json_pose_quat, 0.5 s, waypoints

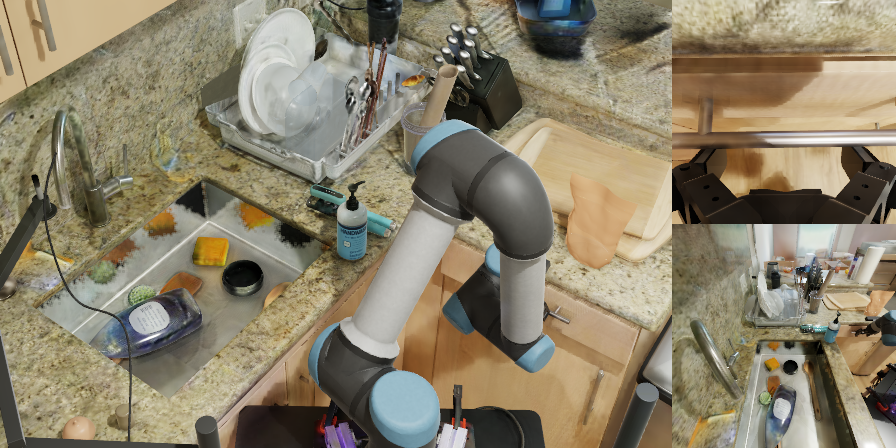R 447 -279 50, 36 -26 -90, -59 -81 0, 85. Camera -903 99 1563, 73 1 -68, 2 -100 0
{"arm": {"position": [0.447, -0.279, 0.050], "rotation": [0.068, 0.926, -0.302, 0.217], "gripper": 0.085}}

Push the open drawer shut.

{"arm": {"position": [0.475, -0.296, 0.050], "rotation": [0.077, 0.919, -0.299, 0.245]}}
